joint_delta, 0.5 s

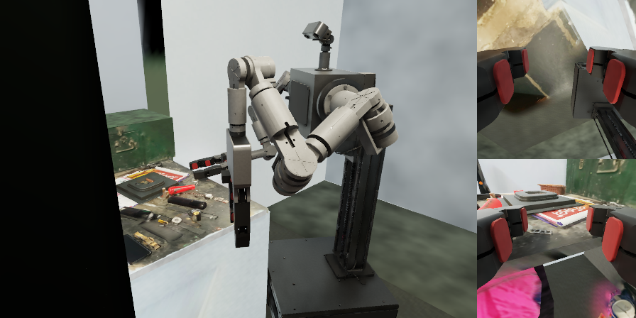R joints -67 45 143 87 -77 -95 -37, 535 -334 33, 97 20 -15, 20 -98 2, 106. L joints -148 -62 126 -112 -73 133 -65, 377 431 149, -1 -1 -100, -2 -100 1, 106. Camera 459 1214 656, -10 -93 -34, -99 10 0

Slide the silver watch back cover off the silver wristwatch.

R498498496506498496494500
